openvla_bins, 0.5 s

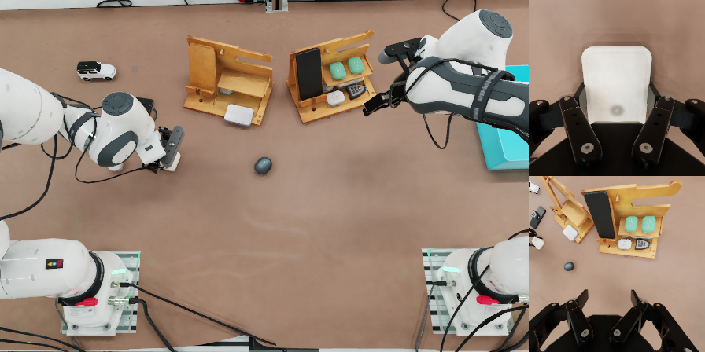R 303 -180 926, -29 23 93, 88 -33 35, 88. L -326 -56 1122, 3 32 95, -29 91 -30, 66. Camera 1045, -3 -32 -95

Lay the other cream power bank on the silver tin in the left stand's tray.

128 128 128 128 128 128 255 128 128 127 128 128 128 77
